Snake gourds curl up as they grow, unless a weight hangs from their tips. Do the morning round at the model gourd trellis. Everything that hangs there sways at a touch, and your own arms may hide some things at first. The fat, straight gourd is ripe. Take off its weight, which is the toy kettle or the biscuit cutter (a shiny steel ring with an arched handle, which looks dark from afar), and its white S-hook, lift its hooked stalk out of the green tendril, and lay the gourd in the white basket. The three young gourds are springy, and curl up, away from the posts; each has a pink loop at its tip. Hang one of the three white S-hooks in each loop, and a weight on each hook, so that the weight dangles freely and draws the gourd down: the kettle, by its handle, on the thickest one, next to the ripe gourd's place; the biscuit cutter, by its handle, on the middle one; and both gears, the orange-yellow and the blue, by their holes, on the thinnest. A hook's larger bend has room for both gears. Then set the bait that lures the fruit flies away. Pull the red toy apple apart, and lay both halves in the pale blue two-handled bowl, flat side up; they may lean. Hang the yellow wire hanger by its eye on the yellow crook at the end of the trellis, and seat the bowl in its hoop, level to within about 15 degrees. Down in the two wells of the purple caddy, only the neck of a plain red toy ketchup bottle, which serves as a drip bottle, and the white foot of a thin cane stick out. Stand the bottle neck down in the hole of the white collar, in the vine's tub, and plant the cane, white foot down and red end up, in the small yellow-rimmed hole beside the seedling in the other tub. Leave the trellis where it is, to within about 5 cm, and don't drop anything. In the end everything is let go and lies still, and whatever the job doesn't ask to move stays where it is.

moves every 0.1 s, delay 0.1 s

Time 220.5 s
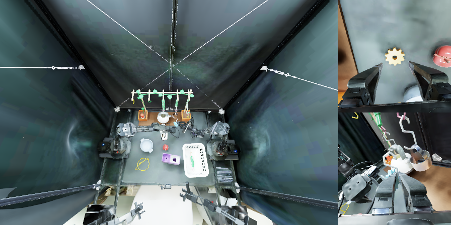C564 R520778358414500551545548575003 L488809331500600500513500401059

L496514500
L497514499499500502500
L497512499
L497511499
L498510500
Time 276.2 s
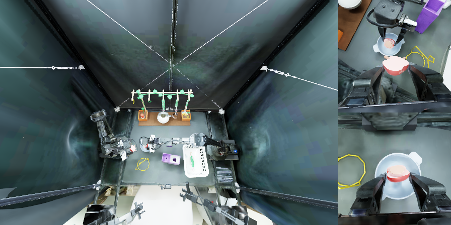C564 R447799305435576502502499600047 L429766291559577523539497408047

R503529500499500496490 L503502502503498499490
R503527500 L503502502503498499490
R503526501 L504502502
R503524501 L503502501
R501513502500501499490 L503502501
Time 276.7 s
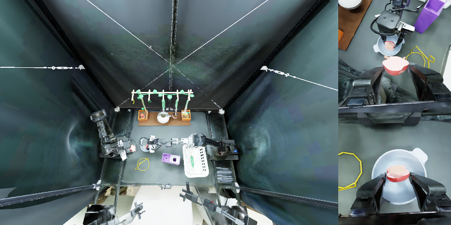C564 R447805304436576501502500600047 L429766291559577523539497408047

R500505502500501500490 L503502501
R501506502 L504502501
R502507501 L503502501
R501506501 L503502501
R502507501 L504502501
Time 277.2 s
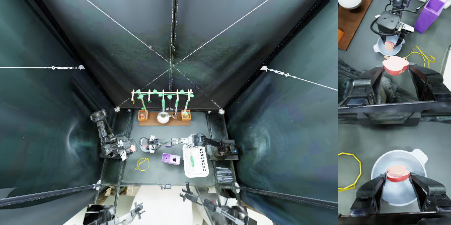C564 R446804305435576501502500600047 L429766291559577523540497408047

R502507501 L503502501
R502507501 L503502501
R502507501 L504502501
R502507501 L504502501
R502507501 L503502502
R502507501 L503502501
R502507501 L503502501
R502508501 L503502501
R502507501 L504502501
R502507501 L504502501
R502507501 L503502501
R502507501 L503502501
R502507501 L503502501
R502507501 L504502501
R502507501 L504502501
R502507501 L504502501
R502507501 L503502501
R502507501 L503502501
R502506501 L503502501
R502507501 L504502501
R502507501 L504502501
R502507501500500499514 L503502502
R502506501500500499514 L503502501
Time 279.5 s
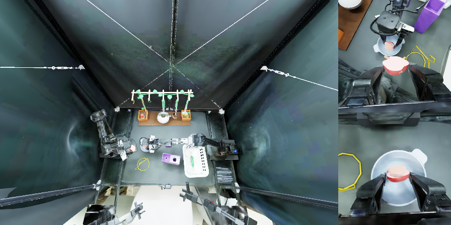C564 R446804305435576501502500600050 L429766291559577523540497408047

R502506501500500499510 L503502501
R502507501 L504502501
R502507501 L504502501
R502506501 L503502502
R502507500 L503502501
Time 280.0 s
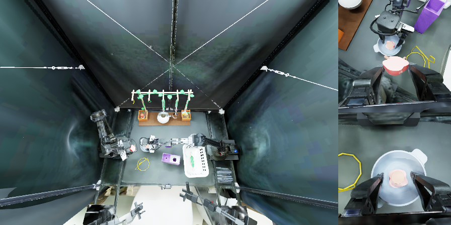C564 R446804305435576501502500600060 L429766291559577523540497408047

R508497501 L503502501
R514487502 L503502501
R515479502500500498500 L510514508503498499490
R513475502 L516526513504499500490
R511478503 L520532518505497500490
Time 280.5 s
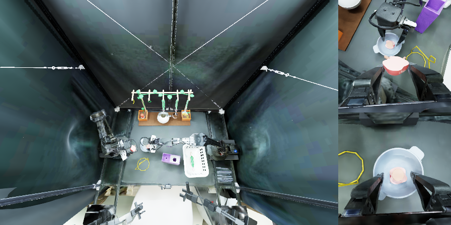C564 R450800304436577501502500600060 L430768291559577523539497408047

R513478503 L521534520504497500490
R515476504500501501500 L521536519503499500490
R514480504 L517531517503499500490
R522480506497502505500 L515530515503499501490
R531481506495503509500 L516531515503500501490
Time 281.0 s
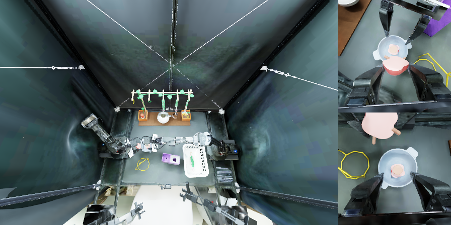C564 R456790304435576501502501600060 L439782298559577525541498409047

R534479508495504511500 L516531516
R537481510496506512500 L510522513
R538483509497508513500 L503513508502500502490
R537484508498508513500 L500508504
R537486507499508512500 L499506504503500502490
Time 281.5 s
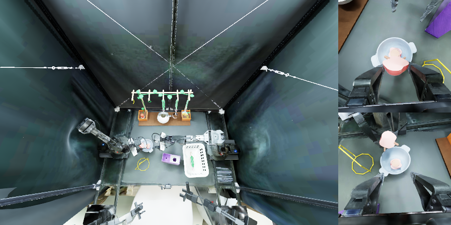C564 R470779306421561503510508599060 L443788301560576525540498408047

R538486507500509513500 L498507504502499502490
R534488505501508511500 L499506504
R535490505502509510500 L500503502
R537491505502511510500 L501500500501500500490
R533492505503510509500 L502499499
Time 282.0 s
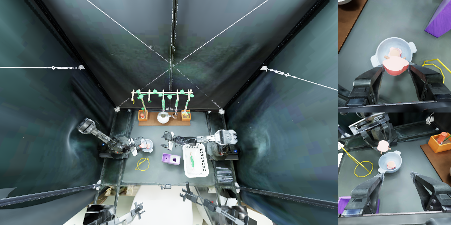C564 R483770309412545514519508598060 L443788302559577525540499408047

R534492506504510509500 L502500499
R536492506505511509500 L502501500
R532494505506510507500 L502500500
R532495505506510506500 L502500501
R534496506507510506500 L502501501
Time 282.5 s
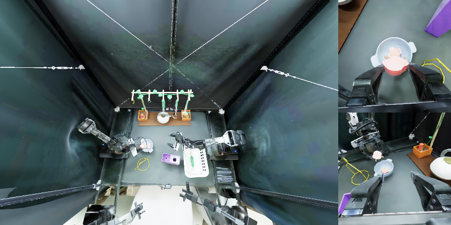C564 R498760312409526532535506594060 L443788301559576525540499408047

R532496506507510506500 L502501500
R527499505506509504500 L502501501
R523501504505507502500 L502501501
R519503503504506500500 L502501501
R515506502504505499500 L502500500
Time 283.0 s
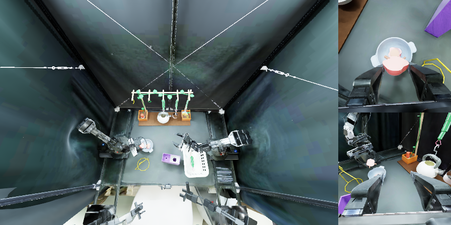C564 R509753314412513545546503589060 L443788301559576525540499408047

R512508501504504498500 L501501501
R510509502504503498500 L502501500
R509509502503503498500 L502501500
R509510501503503498500 L502501500
R508511500503502497500 L502501500
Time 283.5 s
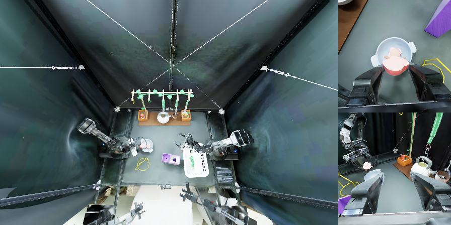C564 R513751314414510550551503586060 L443788301560576525540499408047

R504512500503501497500 L502501501
R500513501503500496500 L502500500
R499514500502500496500 L502501501
R499515499502499495500 L502501501
R499515500502500495500 L502501500
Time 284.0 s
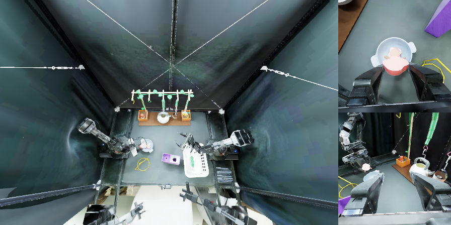C564 R514750314415508552552502585060 L443788301560576525540499408047

R499516500502500495500 L502501501
R499514500502500496500 L502500500
R499514500502499496500 L502501501
R499514500502499496500 L502501501
R499515500502500496500 L502501501
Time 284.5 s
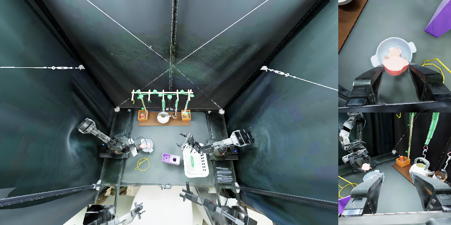C564 R514750314415508552552502585060 L443788301560576525540499408047

R500515500502500496500 L502501500
R500516501501500495500 L502501500
R500515500501500495500 L502501501
R500515500501500496500 L502501501
R499513500502500496500 L502500500
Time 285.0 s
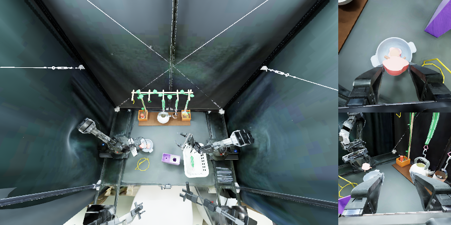C564 R514751314415508552552502585060 L443788301560576525540499408047

R499514500502500496500 L502501500
R499514500502500496500 L502501501
R499514500502500496500 L502501501
R499515499502499496500 L502501501
R499514500502499496500 L501501501
R499515500502500495500 L502501500
R500516500501500495500 L502502501
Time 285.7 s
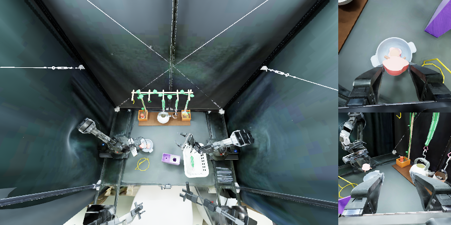C564 R514750314415508552552502585060 L443788301560576525540499408047

R500515500501500496500 L502501501
R499514499502499496500 L502501501
R499514500502499496500 L502501500
R500515500502500495500 L501501501
R500515501502500495500 L502501501
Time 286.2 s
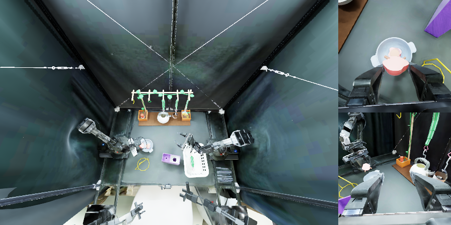C564 R514750314415508552552502585060 L443788301560576525540499408047

R500515501501500496500 L502501501
R499514500501500496500 L502502501
R500514500502500496500 L502501501
R500514500502500496500 L503511504
R499514500502500496500 L505521507501499502490
R499514500502500496500 L507528510502498503490
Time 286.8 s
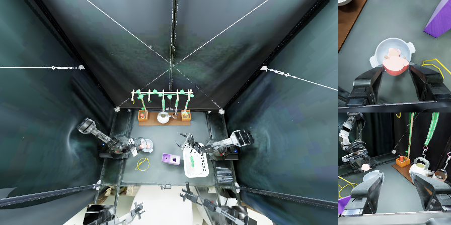C564 R514750315415508552552502585060 L444789301560576524539498408047

R499515500502499495500 L508529512502498503490
R499514500502499496500 L508528510
R500515499502499495500 L507527509
R500514501502500496500 L503520506
R500515501501500496500 L500518505
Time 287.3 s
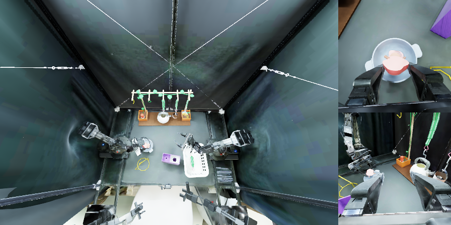C564 R514750314415508551552502586060 L448798304559577525540499408047

R500514501502500496500 L498518505
R500515501502500496500 L496516505
R500515501501500496500 L495515505
R500515501501500496500 L495515504
R500515501501500496500 L495515504
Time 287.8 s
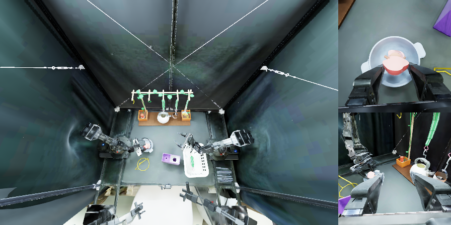C564 R514750314415508551552502586060 L449803304559577525540499408047

R500515501502500495500 L495512504
R500515501502500495500 L498506502501500501490
R501515501501500496500 L501501500500499499490
R500514501502500496500
R500514501502500496500 L499502501
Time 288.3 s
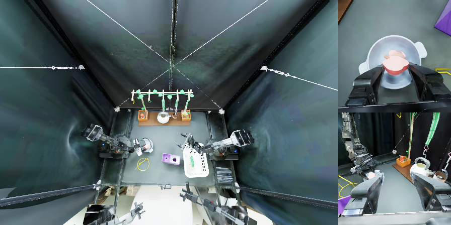C564 R514750314415508551552502586060 L449804304560576525540499408047

R500515501502500496500 L498503501
R500515501502500495500 L498503501
R500515501501500495500 L498503501
R500515500501500495500 L498503502
R500514501502500496500 L498503502
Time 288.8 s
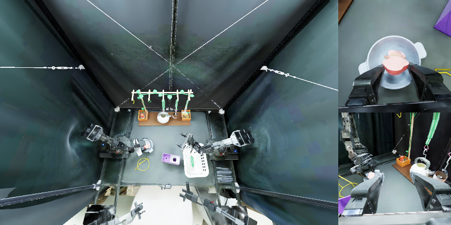C564 R514751314415509552552502585060 L449804304560576525540499408047

R500513501502500496500 L498503502
R500513501502500496500 L498504501
R500513501502500496500 L498504501
R500514500502500496500 L498503501
R500514500502500496500 L498503501
R500514501502500496500 L498503502
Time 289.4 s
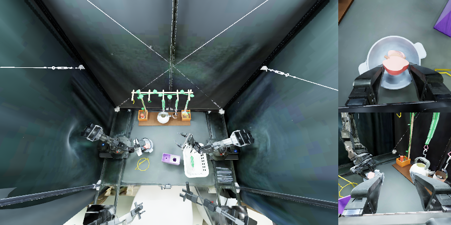C564 R514750314415508552552502585060 L449804304560576525540498408047

R500514500502500496500 L498503501
R500514500502500496500 L498503501
R500514500502500496500 L498504502
R499515500502500496500 L498503501
R499515500502500495500 L498503501
R499515499502499495500 L498504502
R499514499501499496500 L498504502
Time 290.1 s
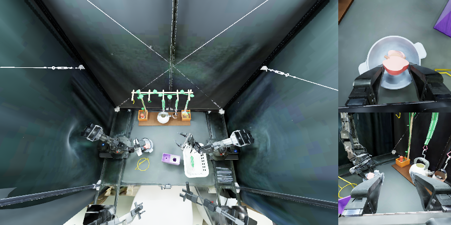C564 R514750315415508552552502585060 L450804304560576525540498408047

R499514500502499496500 L498503501
R500514501502500496500 L498503501
R500514501501500496500 L497504502
R500515501501500496500 L498503502
R500514501501500496500 L498503501
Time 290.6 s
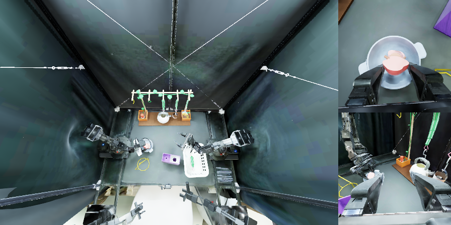C564 R514750314415508551552502586060 L449804304560576525540498408047

R500514501501500496500 L498504502501500502514
R500514501501500496500 L498503502500500501514
R500514501502500496500 L498503502500499501510
R500514501502500496500 L498503502
R500514501502500496500 L498503502
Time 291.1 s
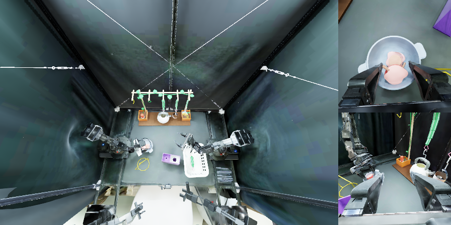C564 R514750314415508551552502586060 L449804303560576524540498408059

R500514501501500496500 L498503502
R500515501501500496500 L498503502
R500514501502500496500 L495492501
R500514501502500496500 L492481499
R500514501502500496500 L490474496
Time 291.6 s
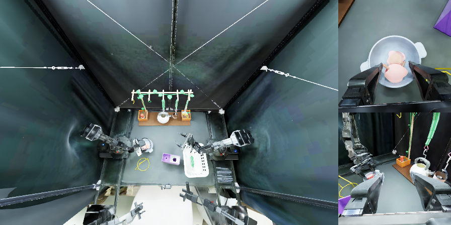C564 R514750314415508551552502586060 L448801304560576525539500408059

R500515501501500496500 L489473494
R500515501501500496500 L490472493
R500515501502500495500 L490471491500497500500
R500515501502500495500 L496467480503494497487
R500515501502500495500 L501463469506492493487
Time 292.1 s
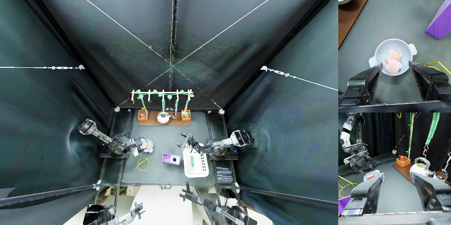C564 R514750314415508551552502586060 L445787300561574528543498410054

R500514500502500496500 L502460459509491490480
R500514501502500496500 L503458457511491488486
R500514501502500496500 L501465459511491488492
R500514500502500495500 L499473462510492488500
R500515501502500495500 L498478466509492489500
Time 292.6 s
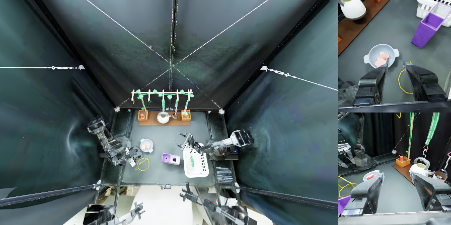C564 R514750314415508552552502585060 L444771282566561544555501416034

R500514500501500496500 L496487465509493489500
R500514500501500496500 L495495463509493488500
R499514500502499496500 L494500466508494488500
R499513500502499496500 L495506473507495490500
R500514500502500496500 L497511480505496492500
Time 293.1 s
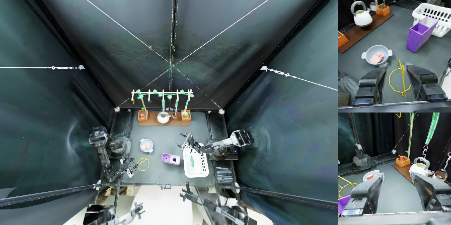C564 R514750314415508552552502585060 L442769268569547556562502422034

R500514500501500496500 L498512485504497493500
R500514501501500496500 L498510489503497494500
R500514500501500496500 L498508491502498495500
R500514500502500496500 L499507493502498496500
R500514501502500496500 L499506494502499496500
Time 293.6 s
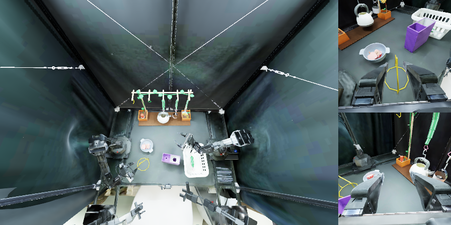C564 R514750314415508552552502585060 L440773262570539560565501424034

R500514500502500496500 L500505494502499496500
R500514500502500496500 L500505494502499496500
R499514499501499496500 L500504495501499497500
R499515500502499495500 L500502498
R500514500502500496500 L500501500
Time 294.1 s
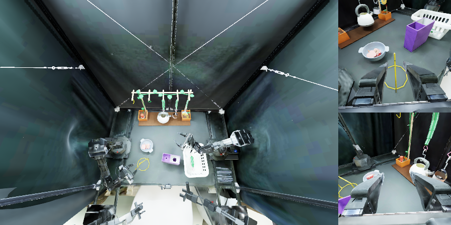C564 R514750314415508552552502586060 L439775260570536562566500425034

R500514500501500496500
R500514501501500496500
R500514500502500496500
R500514500502500496500
R500514500502500496500
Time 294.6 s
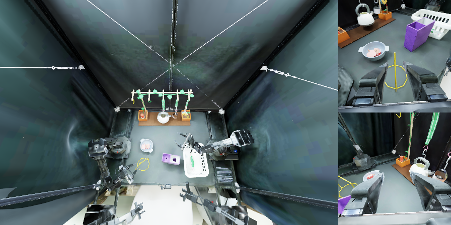C564 R514750315415508552552502585060 L439775260570536562567500425034

R499515500502499495500
R499515499501499495500
R500514500502500496500
R500514501502500496500
R500513501502500496500
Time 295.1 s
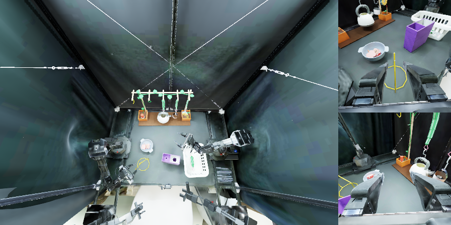C564 R514750314415508552552502585060 L439775260570535562567499425034

R500515500502500496500
R500514500501500496500
R500514500502500496500
R499515500502499495500
R499515500502499495500
R500514500501500496500
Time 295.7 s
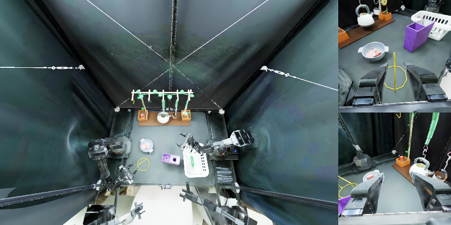C564 R514751314415508551552502586060 L439775260570535562567499425034

R500514500501500496500
R500513501502500496500
R500514501502500496500
R500513500502500496500
R500514501502500496500
R500514501502500496500
R500514501502500496500
R500514500502500496500
R500513500502500496500
R500514500502500496500 L502507504501501500500
R500514500501500496500 L505515507
R499515500502499495500 L507519508501501500500
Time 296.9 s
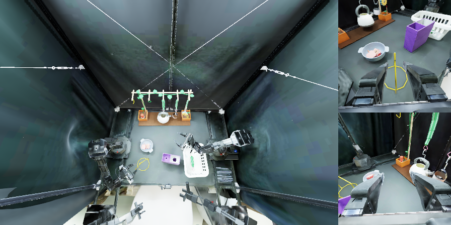C564 R514750315415508552552502585060 L439777260571535562566500425034

R499514499502499496500 L508517508
R500514500502500496500 L506511507
R500514501501500496500 L507507508
R500515500501500496500 L508505508
R500515500501500496500 L507504507
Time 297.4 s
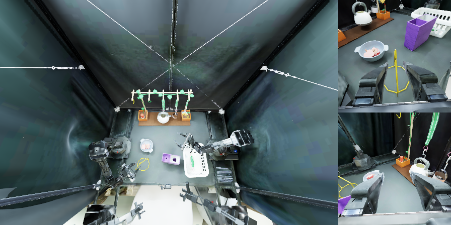C564 R514750314415508552552502585060 L442782263572534561565501424034

R500514500501500496500 L507503507
R500515500501500496500 L507503506
R500514500502500496500 L507503507
R500514500502500496500 L505503505
R499515500502499495500 L504501502
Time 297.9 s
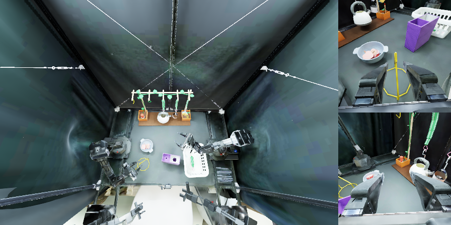C564 R514750315415508552552502585060 L444783265572534561565501424034

R499515499501499495500 L503500500499500499500
R500514499501499496500 L502500500
R500513501502500496500
R500513501502500496500
R500513501502500496500
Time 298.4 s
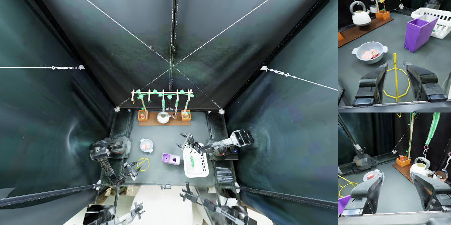C564 R514751314415508552552502585060 L445783265572534561565499424034

R500513501502500496500
R500513500502500496500
R500513500502500496500
R500513501502500496500
R500513501502500496500
R500513501502500496500
R500513501502500496500
R500513501502500496500
R500513501502500496500
R500514500502500496500
R500513501502500496500
R500514501502500496500
R500514500502500496500
R500514501502500496500
R500514500502500496500
R500514500502500495500
R500514500502500495500
R499515499501499496500
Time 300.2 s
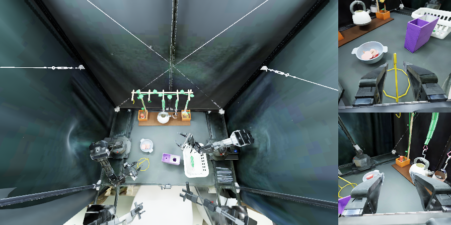C564 R514750315415508552552502585060 L445783265572534561565499424034

R499513499501499496500
R499513500502499496500
R500513500502500496500
R500513500502500496500
R500514500501500496500
R499514500502500496500
R500513500502500496500
R500513500502500496500 L500500499500500500466
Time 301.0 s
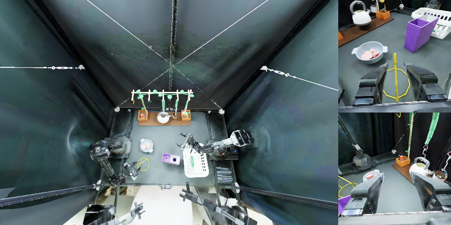C564 R514751314415508552552502585060 L445783265572534561565499424034

R499514500501499496500 L500500500500500500466
R499513500502499496500 L500500500500500501480
R500513500502500496500
R500513501502500496500
R500513501501500496500
